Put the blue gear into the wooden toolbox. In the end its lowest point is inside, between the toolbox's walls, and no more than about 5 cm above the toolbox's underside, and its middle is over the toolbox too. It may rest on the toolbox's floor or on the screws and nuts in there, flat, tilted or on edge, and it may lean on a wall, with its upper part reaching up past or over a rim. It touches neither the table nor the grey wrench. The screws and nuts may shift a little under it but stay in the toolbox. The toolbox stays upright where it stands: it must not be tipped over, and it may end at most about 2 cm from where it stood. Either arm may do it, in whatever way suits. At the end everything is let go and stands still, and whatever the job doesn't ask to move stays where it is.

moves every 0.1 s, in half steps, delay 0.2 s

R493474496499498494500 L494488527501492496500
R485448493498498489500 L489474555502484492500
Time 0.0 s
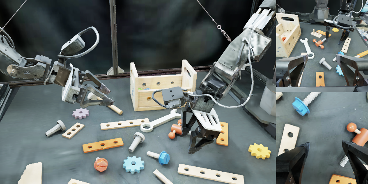C528 R532612386467594507494491599061 L484582390589542517479505598062

R482444490498500491500 L486472556502484492500
R462440478496500491500 L483466562504482491500
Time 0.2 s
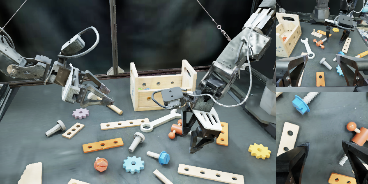C528 R532610387472596507492490599061 L484581393589541520476505597062

R445438468494496489500 L480462565504482491500
R448450473496498489500 L482466558504484491500
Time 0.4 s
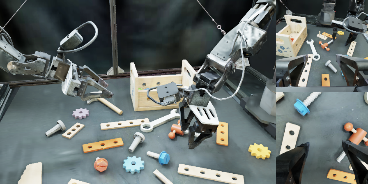C528 R530606385475597507491491599061 L483579398589539524471506596062

R441470471497498487500 L479464563504482491500
R430482463497496485500 L474462566504482491500
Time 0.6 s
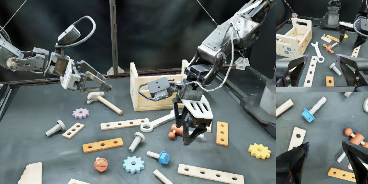C528 R526602383479598505490492599061 L481576403588537530466505594062

R441486471496498489500 L478466557504484493500
R441494470496498489500 L473466560506482493500
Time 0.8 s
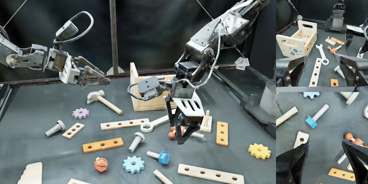C528 R520601381485599505488493599061 L480574408587535534462506592062

R433502466497496487500 L471460561506482491500
R444500472496498489500 L473464554506484491500
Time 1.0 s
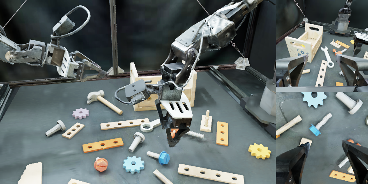C528 R516602379489599504487494599061 L478572412586533538458506590062

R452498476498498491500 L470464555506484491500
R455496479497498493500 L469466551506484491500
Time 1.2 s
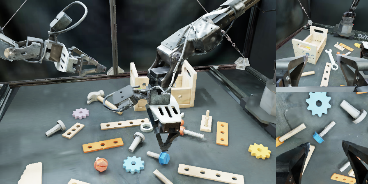C528 R511604376494600504486495599061 L475569418585531543453506588062

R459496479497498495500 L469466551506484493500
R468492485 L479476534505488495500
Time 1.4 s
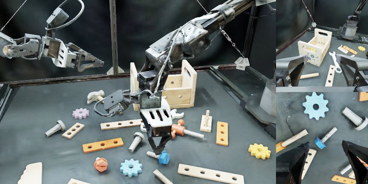C528 R508605375497600504485496599061 L473567422583529547449506586062

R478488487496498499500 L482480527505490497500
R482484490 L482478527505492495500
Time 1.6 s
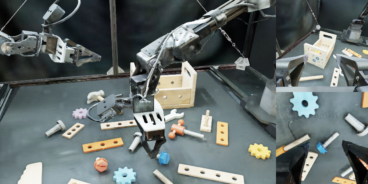C528 R506606374499600504485496599061 L471565425582527551446506584062

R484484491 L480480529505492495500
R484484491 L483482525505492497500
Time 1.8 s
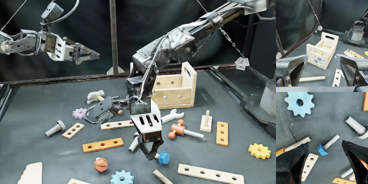C528 R505606374501600503484497599061 L470564426581526552445506583062

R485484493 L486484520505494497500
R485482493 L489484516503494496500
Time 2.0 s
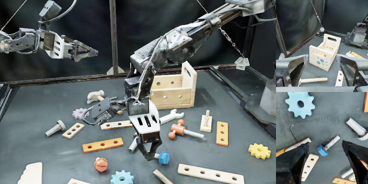C528 R504607373501600503484497599061 L469563428580525554443506582062

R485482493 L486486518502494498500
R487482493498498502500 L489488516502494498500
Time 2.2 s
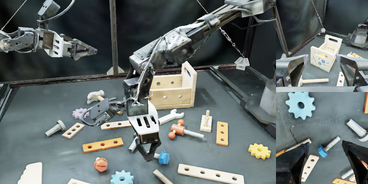C528 R504607373501600503484497599061 L468563429580524555442506581062

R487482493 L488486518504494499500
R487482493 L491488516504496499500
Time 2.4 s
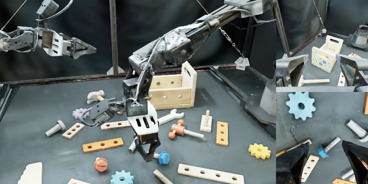C528 R504607373501600503484497599061 L467562430579524556441507580062

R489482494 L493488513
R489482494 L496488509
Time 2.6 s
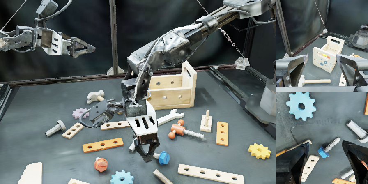C528 R504607373502600503484497599061 L467562431578524557440506580062

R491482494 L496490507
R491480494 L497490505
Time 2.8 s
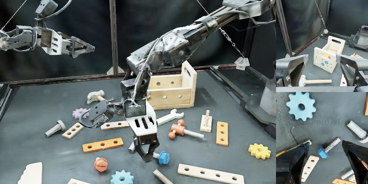C528 R503607373502600503484497599061 L467562431578524557440506580062

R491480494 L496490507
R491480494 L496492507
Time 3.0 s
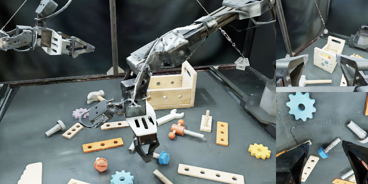C528 R503607373502600503484497599061 L467562431578523557440506580062

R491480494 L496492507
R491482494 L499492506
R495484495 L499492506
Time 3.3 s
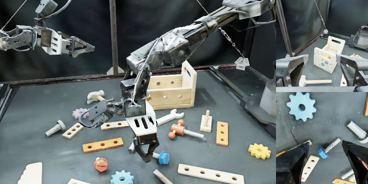C528 R503607373502600503484497599061 L467562431578523557440506580062

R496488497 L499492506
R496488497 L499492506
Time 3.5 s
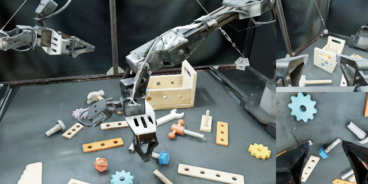C528 R503606372501600503484498599061 L467562431578523558440506580062

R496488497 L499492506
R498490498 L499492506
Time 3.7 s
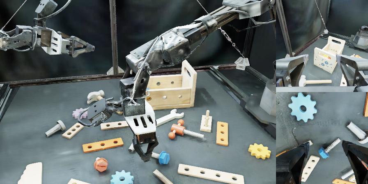C528 R503606372501600503484498599061 L466561432578523558440506579062

R496490497 L499492506
R496490497 L499492506
R496490497 L499492506
R496490497 L499492506
R498490498 L499492506
R498490498 L499492506
R498490498 L499494504
R498490500 L499494504
R498490500 L499494504
R498492498 L499494504
R498492498 L499492504
R498492498 L499494504
R491494492500508502500 L499492504
R486494487500518502500 L500494502
R481500482500528500500 L499492504
R482510478500534498500 L499494504
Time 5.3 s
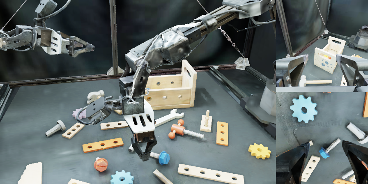C528 R501604371499600502488498599061 L466561432578523558440506579062

R481518476501536496500 L499492504
R483520474501538496500 L499494504
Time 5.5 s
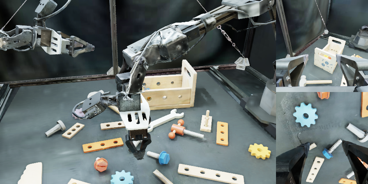C528 R498603370499600502499498600061 L466561432578523558440506579062

R491520482503524496500 L499494504
R494518480503520496500 L499494504
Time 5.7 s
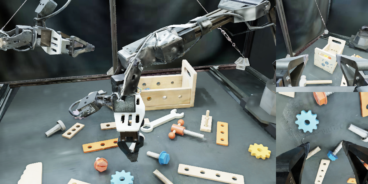C528 R496604369499600502512499599061 L466561432578523558440506579062

R494518480503520496500 L499492504
R493518482502520498500 L499492504
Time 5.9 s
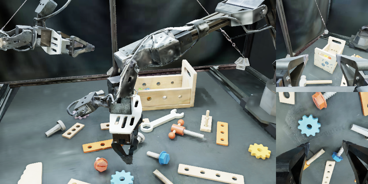C528 R495604368500600502518498598061 L466561432578523558440506579062

R498518487502512498500 L500494502
R498518487500510498500 L500494502
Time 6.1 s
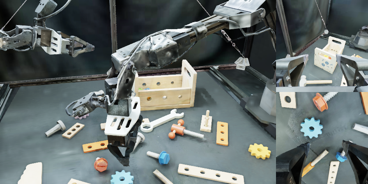C528 R494604366500600502525498597061 L466561432578523558439506579062

R497520487501514496500 L500494502
R497518487503516496500 L500494502
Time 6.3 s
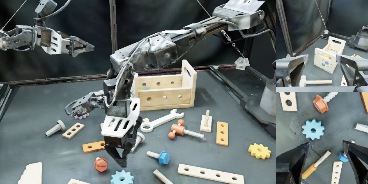C528 R493605366500600502528499596061 L466561432578523558439506579062

R500518490503510496500 L500496502
R502518488503508496500 L500496502
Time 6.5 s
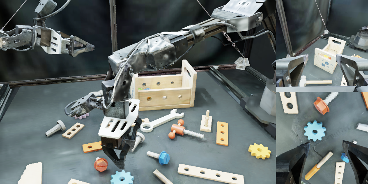C528 R492605365500600502533499594061 L466561432578523558439506579062

R500518488503510496500 L500496502
R502516490502508498500 L502494502
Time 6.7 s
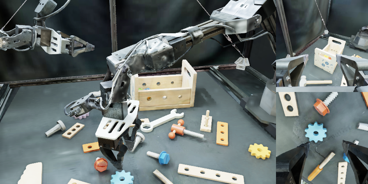C528 R492605365500600502536498593061 L466561432578523558439506579062

R504514493 L500496502
R505516495 L500496502
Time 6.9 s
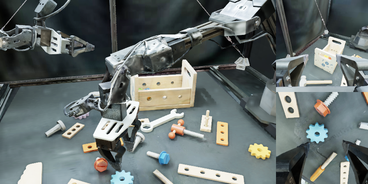C528 R491606364500600502539498592061 L466561432578523558439506579062

R505516495 L500496502
R507516495 L500496502
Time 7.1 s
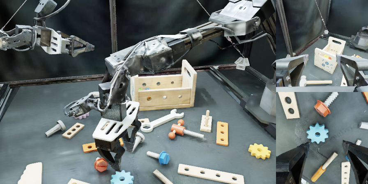C528 R491606364500600502539498592061 L466561432578523558439506579062

R507516495 L500496502
R505516495 L500496502
R505516495 L502494502
R507516495 L500496502
R507514495 L500496502
R507516495 L500496502
R507516495 L500496502
R507516495 L502496502
R505512495 L502496502
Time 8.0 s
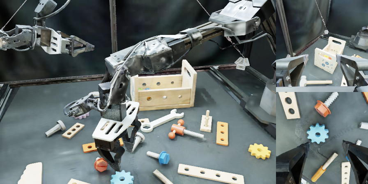C528 R491606364500600502539498592061 L466561432578523558439506579062

R503508496 L502496502
R502504500 L500496502
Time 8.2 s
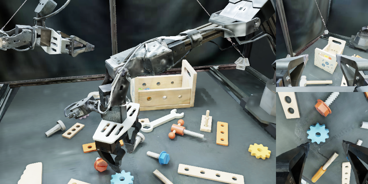C528 R492607363501600502539498592061 L466561432578523558439506579062

L500496502
L502496500
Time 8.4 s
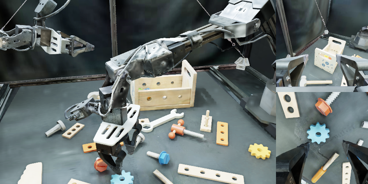C528 R492607363501600503539497592061 L466561432578523558439506579062

L502496502
L502496500
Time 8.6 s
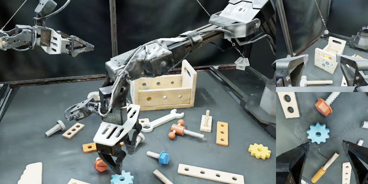C528 R492607363501600503539497592061 L466561432578523558439506579062

L502496500
L502496500
L502496500
L502496500
L502496500
R500506498 L502496500
R499510496 L502496500
R497510495 L502496500
R498510491 L502496500
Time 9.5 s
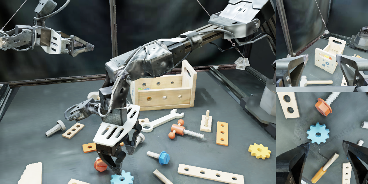C528 R492608363501600503539497592061 L466561432578523558439506579062

R496508489 L502496500
R497506487498498500500 L502496500
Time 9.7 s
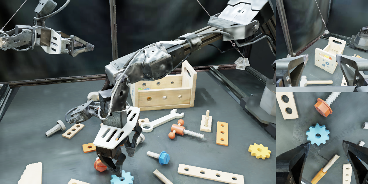C528 R492610363502600503539496592061 L466561432578523558439506579062

R497506487 L502496500
R494506489 L502496500
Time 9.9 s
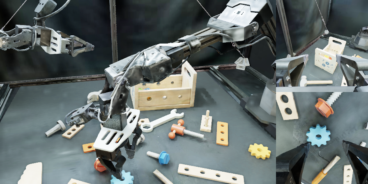C528 R492611363502600503539497592061 L466561432578523558439506579062

R496506489 L502496500
R496504489 L502496500
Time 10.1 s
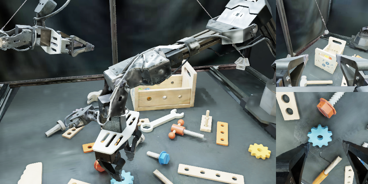C528 R492612362502600503539497592061 L466561432578523558439506579062

R495506487
R495504487
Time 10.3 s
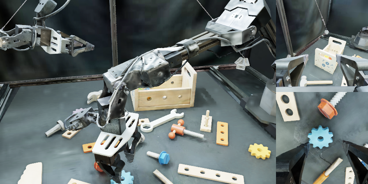C528 R492613362503600503539496592061 L466561432578523558439506579062

R496506489
R498508491
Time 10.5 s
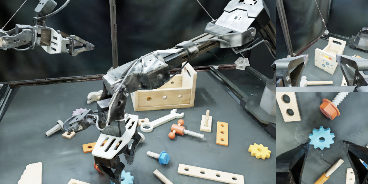C528 R491614361503600503539496592061 L466561432578522558439506579062

R497508493
R499506494
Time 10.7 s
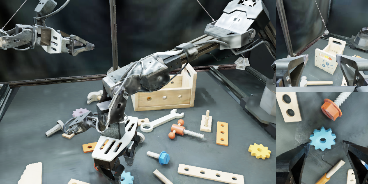C528 R491614361502600503538497592061 L466561432578522558439505579062

R501508496
R500512498
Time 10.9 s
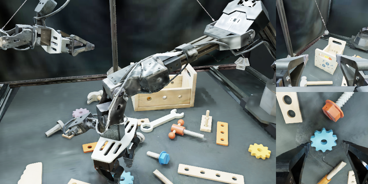C528 R491615361502600503538497592061 L466561432578522558439505579062

R503512496
R505514497
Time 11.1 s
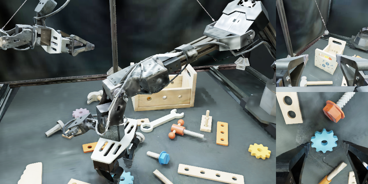C528 R490616360501600502539497592061 L466561432578522558439505579062

R502516498
R504512499
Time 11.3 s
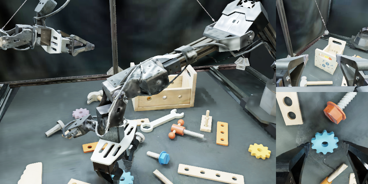C528 R490617360501600502539498592061 L466561432578522558439505579062

R500500500
hold
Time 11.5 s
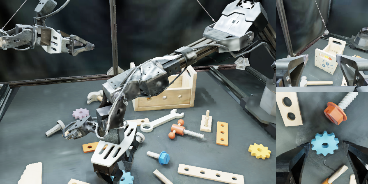C528 R490617360501600502539498592061 L466561432578522558439505579062

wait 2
R500500498500500500475
R500500498500500500475
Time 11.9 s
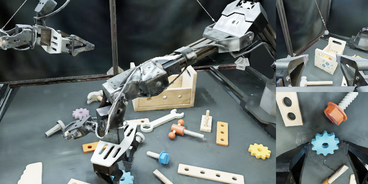C528 R490617360501600502539497592061 L466561432578522558439505579062

R500502500500500500485
R500502500500500500485
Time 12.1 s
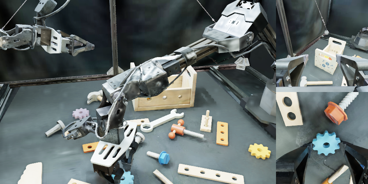C528 R490617360501600502539498592051 L466561432578522558439505579062

R500502500500500500485
R500502500
R500502500
R500502500
R500502500
R504478503500502500490
R505454505500506500490
R512416529500518500490
R517380548499528504490
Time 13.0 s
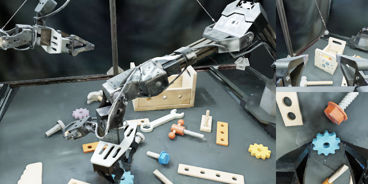C528 R491617361503600503540496592051 L466561432578522558439505579062

R518382563497530505490
R519406577499528506490
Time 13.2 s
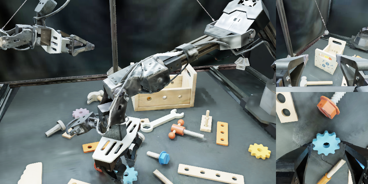C528 R493610363504600503546495589051 L466561432578522558439505579062

R520428580499526504490
R515444558499518504490
